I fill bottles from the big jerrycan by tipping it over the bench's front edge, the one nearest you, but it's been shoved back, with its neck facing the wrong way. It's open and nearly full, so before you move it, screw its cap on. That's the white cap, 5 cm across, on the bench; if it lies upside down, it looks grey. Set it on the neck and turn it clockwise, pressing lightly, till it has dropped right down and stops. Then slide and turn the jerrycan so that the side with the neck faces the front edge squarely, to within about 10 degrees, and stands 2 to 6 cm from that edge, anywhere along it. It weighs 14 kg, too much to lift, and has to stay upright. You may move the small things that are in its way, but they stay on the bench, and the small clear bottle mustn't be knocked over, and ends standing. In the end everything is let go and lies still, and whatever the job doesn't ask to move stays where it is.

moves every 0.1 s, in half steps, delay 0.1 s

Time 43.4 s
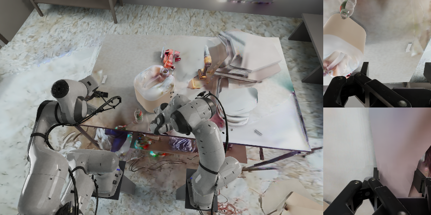C562 R504840385492600502474500403056e538680335 L414715383507587549401501513089e410673232

R578458493
R594462494
R575470498
R574472496
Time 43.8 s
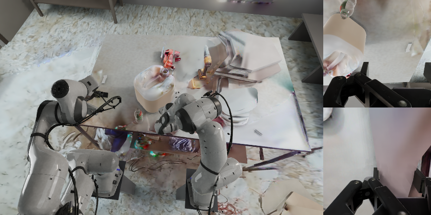C562 R515838383493600502472500404056e544677335 L414715383507587549401501513089e410673232

R574474496502494502490
R582476494502494502490
R565476499502494502490
R569476501502494502490
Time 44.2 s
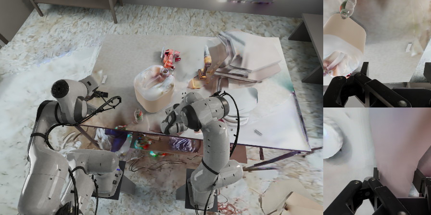C562 R526838382493600501472499404056e551675336 L414715383507587549401501513089e410673232

R573474500502494502490
R585474498502494500490
R567476501502494500490
R571476500502494500490
